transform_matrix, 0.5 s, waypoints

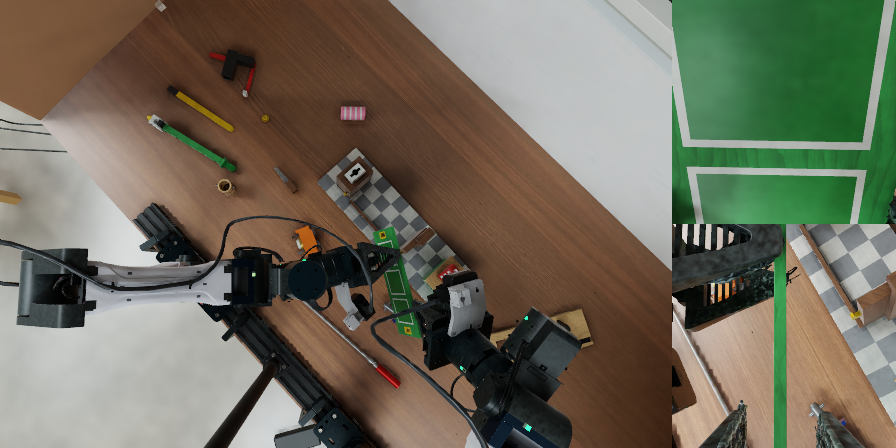R 293 -83 270, 6 61 -79, 83 -47 -30, 27. L 307 14 205, 83 -46 -32, -27 19 -95, 74. Camera 236 56 911, 7 8 -99, 72 -69 -1
right matrix: 0.559 0.827 0.060 0.293 0.634 -0.473 0.612 -0.083 0.534 -0.304 -0.789 0.270; gripper: 0.027
left matrix: -0.496 -0.266 0.826 0.307 -0.868 0.187 -0.461 0.014 -0.032 -0.946 -0.323 0.205; gripper: 0.074

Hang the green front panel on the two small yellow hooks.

right matrix: 0.554 0.830 0.061 0.293 0.641 -0.472 0.605 -0.083 0.531 -0.296 -0.794 0.270; gripper: 0.028
left matrix: -0.521 -0.225 0.824 0.306 -0.851 0.213 -0.480 0.004 -0.067 -0.951 -0.302 0.205; gripper: 0.033
